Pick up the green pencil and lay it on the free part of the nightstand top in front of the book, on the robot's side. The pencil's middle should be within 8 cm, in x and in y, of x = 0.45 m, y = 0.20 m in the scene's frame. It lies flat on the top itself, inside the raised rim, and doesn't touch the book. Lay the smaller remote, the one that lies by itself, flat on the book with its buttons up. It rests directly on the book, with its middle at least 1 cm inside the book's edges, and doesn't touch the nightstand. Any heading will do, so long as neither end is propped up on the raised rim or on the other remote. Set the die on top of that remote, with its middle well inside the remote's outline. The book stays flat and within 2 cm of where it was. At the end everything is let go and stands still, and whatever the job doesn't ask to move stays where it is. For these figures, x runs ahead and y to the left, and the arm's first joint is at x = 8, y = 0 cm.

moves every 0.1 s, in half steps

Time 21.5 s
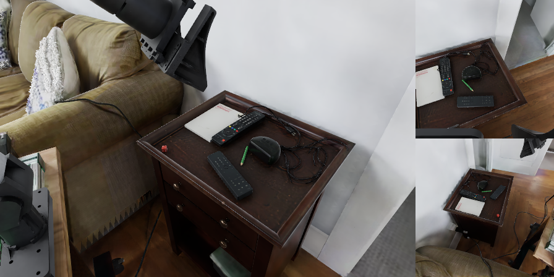C540 R495549350567566534545500411075

R516518517498488496460
R535534535498474495460
R526544528495476498475
R519580527488472508500
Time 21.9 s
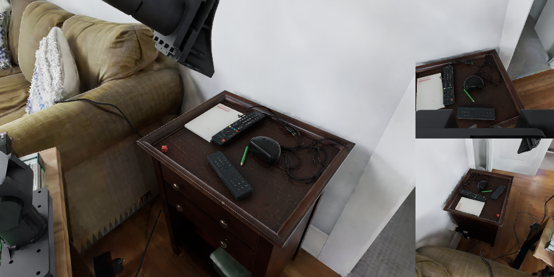C540 R500548355569560541552498415031

R521592528486470508509
R523598527487470510500
R515612524483470516500
R511614519483468516500
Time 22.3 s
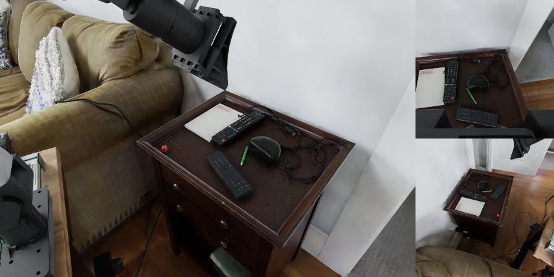C540 R506558361562563547563495423034

R510610517482470515500
R509616516483468516500
R509618516481468517500
R507614515483470516500
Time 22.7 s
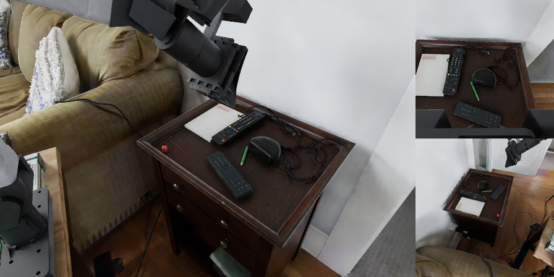C540 R509572365551570550574494433034

R506610513483470516500
R507602515485468516500
R507594516485468516500
R514586520488468512500
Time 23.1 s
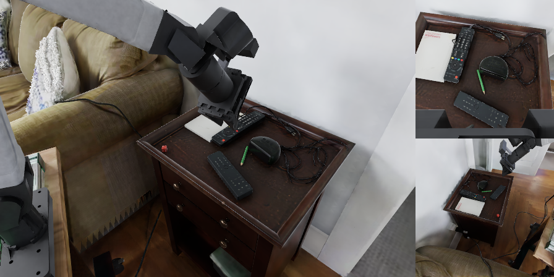C540 R511588368537578551583496445034

R517582523488466512500
R514580520490468511500
R515584524490468511500
R514582527492470510500
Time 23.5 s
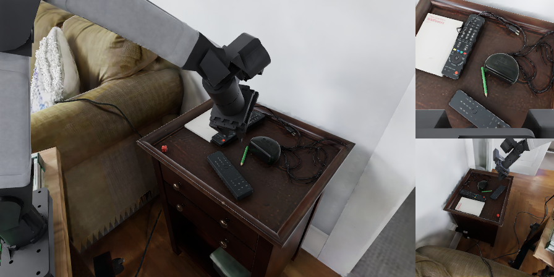C540 R515599371527582551590498457034

R516576526491472509500
R507558515493478508500
R502550514496484506500
R500546515498488505500
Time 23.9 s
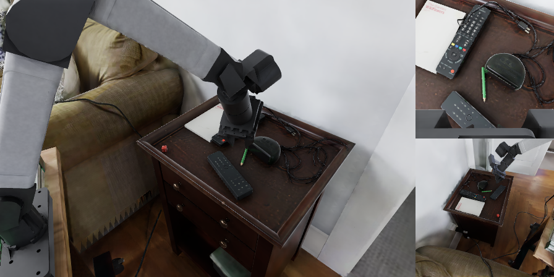C540 R518607373521584551593498464034

R498548516499492507500
R498548516499492507500
R497542517498494505500
R497536517498494505500
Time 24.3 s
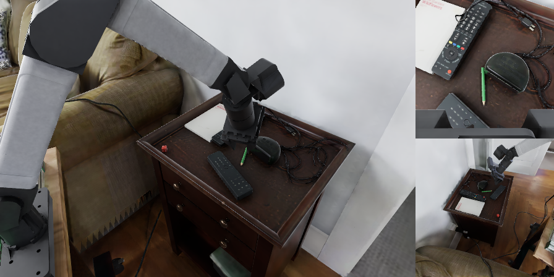C540 R519611375519584550594500466034

R496534515498494505500
R497536512498494505500
R493538510498494505500
R493536508498494505500
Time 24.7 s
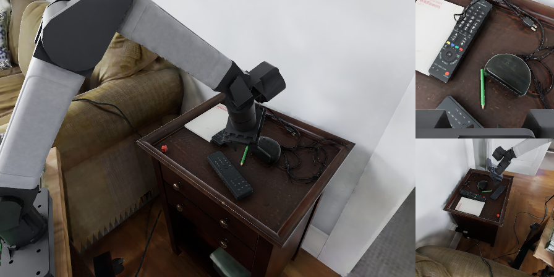C540 R520614376518585550594500466034

R491530509498494505500
R493524508499496503500
R491520509
R490520507500496504500
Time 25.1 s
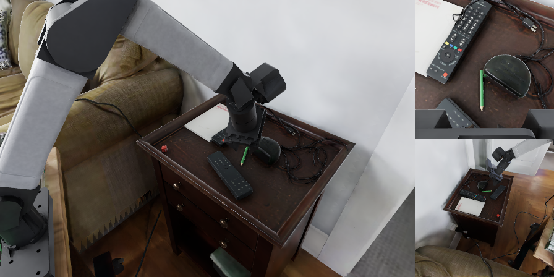C540 R521614376518584550594500466034

R486522504498496505500
R486522504498496505500
R486520504498496505500
R490514502
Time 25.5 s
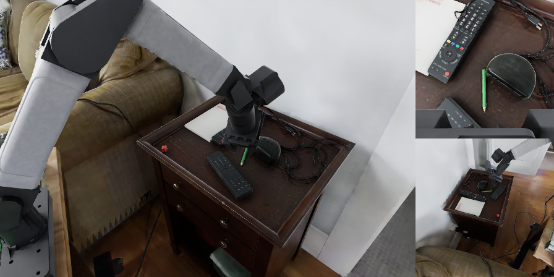C540 R520616377516585550595501467034

R496508500
R497502499
hold
hold
R500518509
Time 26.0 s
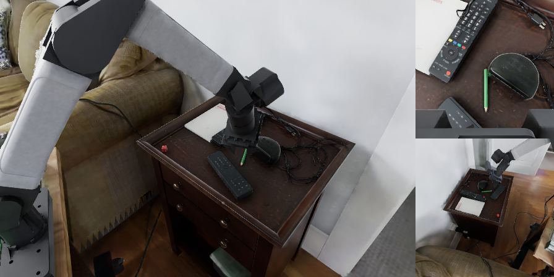C540 R519617377515585550595502468034

R503534521497500503500
R509546533
R513544538
R513526529
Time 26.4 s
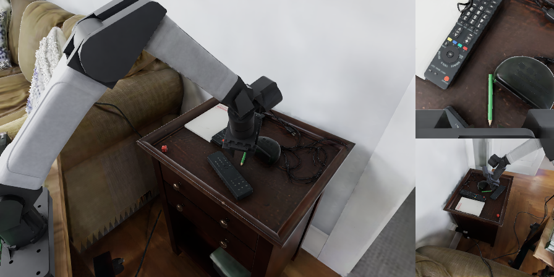C540 R519625382511586549596504471034

R517518523501506497500
R519514518500506496500
R517514514500506496500
R511518510499506498500
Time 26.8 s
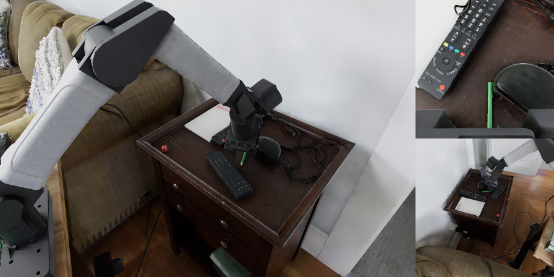C540 R520628385512586550596504471034

R510518508499506498500
R512516508498506496500
R516512510500506496500
R517508512500504496500
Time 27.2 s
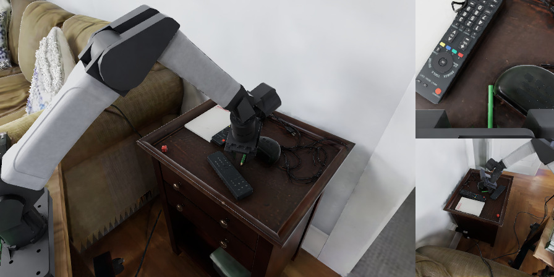C540 R521631386512586550596504471034

R519506513499504494500
R515504509500504496500
R509504505500504496500
R508504503
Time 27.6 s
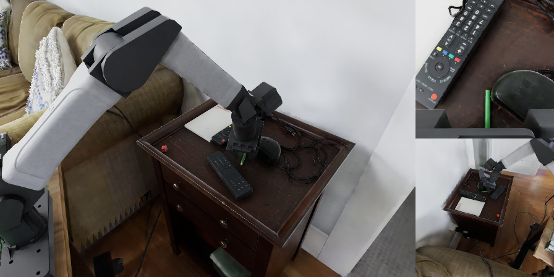C540 R523631387513585551596503471034

R505504502
R502506499
R502506499
R501506497
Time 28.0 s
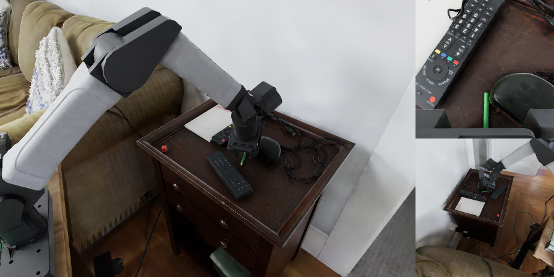C540 R523631388514585551596502470034

R500504496
R498504496
R498504496
R498504496
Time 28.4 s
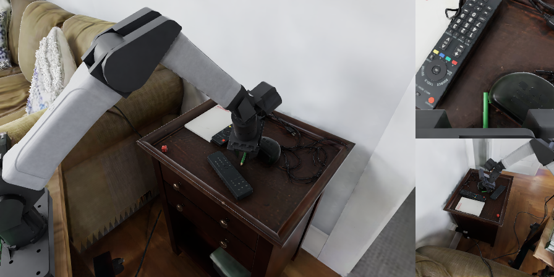C540 R523631388515585551595502469034

R498504496
R498504496
R498504496498500501467
R498504496498500501467
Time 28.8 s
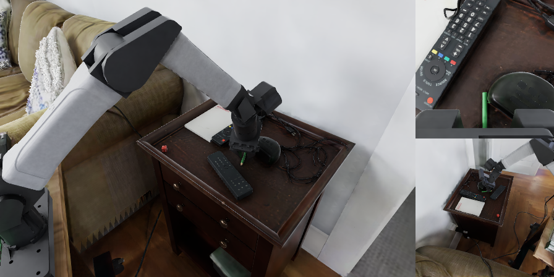C540 R524631388516585550595501469012

R497504497499500503481
R497504497
R497502497
R497504497
R492464501500498500496
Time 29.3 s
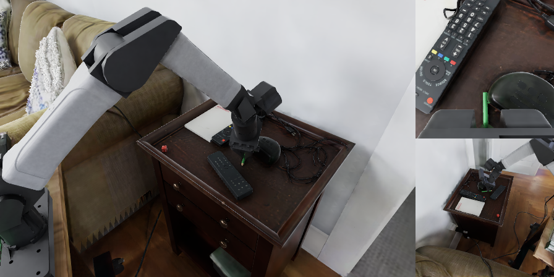C540 R524631388516585550595501469004

R489426505502498499496
R464394512503486497496
R452366526507474490496
R443372543513464481496
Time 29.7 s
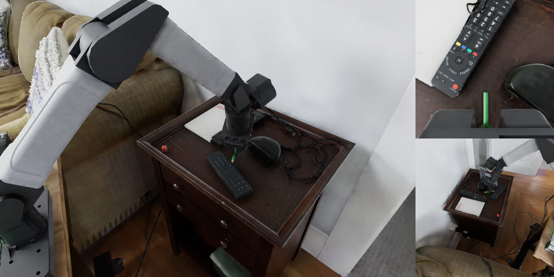C540 R515623387508588547597505474004

R437400555518460477496
R442436546518466481496
R434462534512468488496
R431468531511470491496
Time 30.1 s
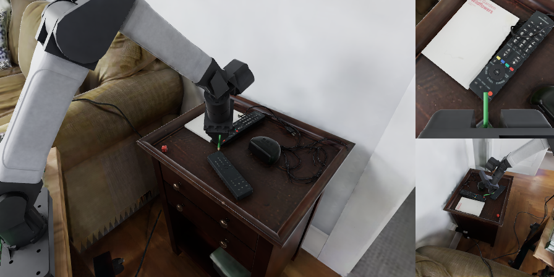C540 R504620392504586551600500491004

R433460532513470490496
R432464539515472489496
R435470540517474488496
R442476533513480490496
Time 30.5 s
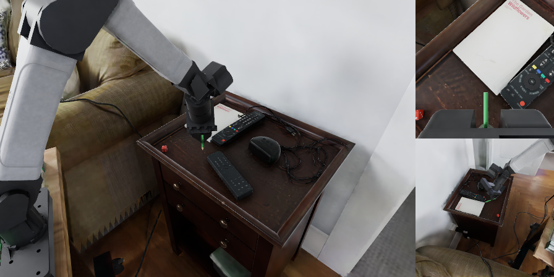C540 R491622395499585553600499504004

R453492523510486493496
R471500518511494495496
R484498514511496495496
R487502506506498499496
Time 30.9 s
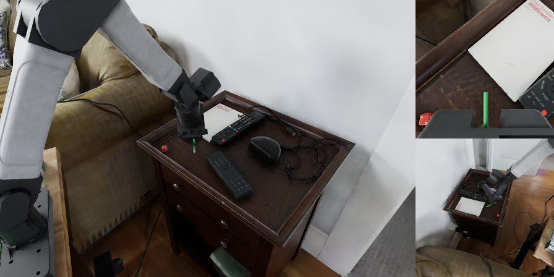C540 R486626396498584554600497508004

R486506504
R489508505503498501496
R484512498500498504496
R485510496498500505496
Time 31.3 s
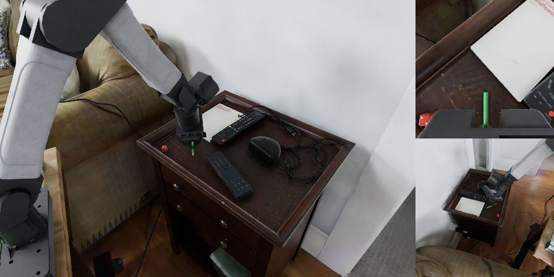C540 R485628396497584554600498509004

R485506496500500504496
R484506494498500505496
R483506492499500507496
R484506494498500505496
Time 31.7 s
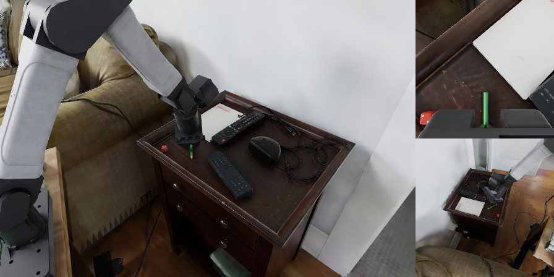C540 R484630395496585552600499508004

R488502497
R488498499
R488496499
R488496499
R490496498
R488496499
R491494500
R491496500
R491496500
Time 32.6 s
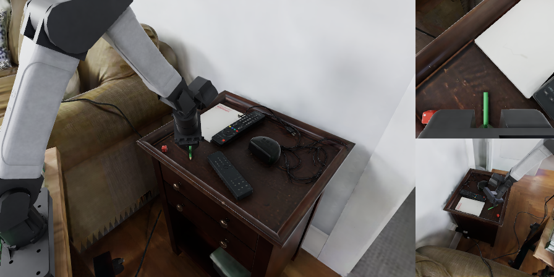C540 R483631394495585552600501508004

R494496501
R498494501
R498496501
R499496503
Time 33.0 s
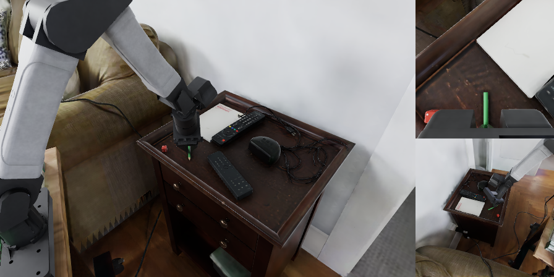C540 R482631394495585552600501508004

R501496502
R501496502
R501496502
R501496502
R503496503
R503496503
R504478505502498499540
R505460506504496498540
R516426506506488495540
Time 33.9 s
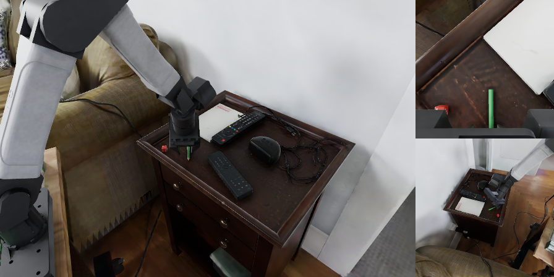C540 R479629392490587549599506509043

R532392508510478489540
R565400497515472484522
R600420492521468479511
R614446475519470478500
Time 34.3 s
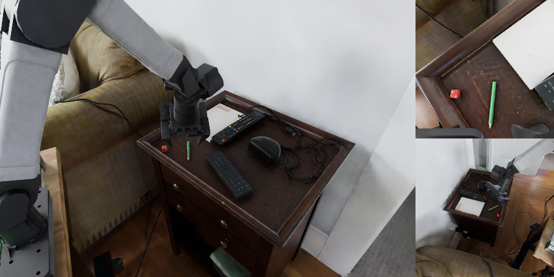C540 R482618387483586548598508520075

R608468462513470481500
R604482464513468481500
R603498460512468483500
R581506470509476487500
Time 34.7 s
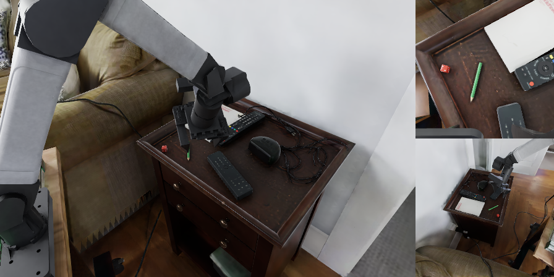C540 R493615379479585549595505532075

R580508468508476488500
R583506465508476488500
R595506457509476485500
R586506461507482486500
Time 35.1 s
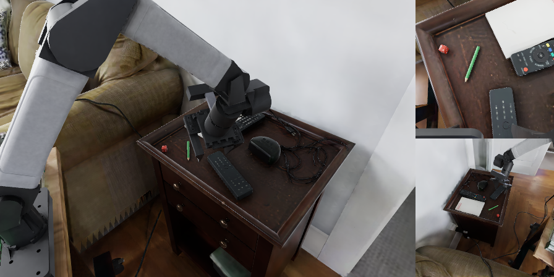C540 R501616372474584547591505541075

R576506468505484487500
R565506475504488489500
R563508474505492491500
R559510471503496492500
